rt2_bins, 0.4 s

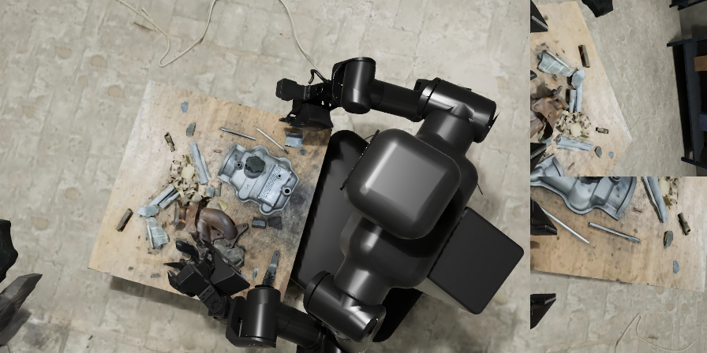R 345 -160 103, 49 27 -83, 42 -91 -5, 61. L 356 341 273, 78 -19 -59, -25 -97 -2, 105. Camera 224 165 1472, 5 -9 -100, -86 -52 0

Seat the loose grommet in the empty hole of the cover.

0 94 148 118 109 167 92 168 128 128 128 128 128 128 0
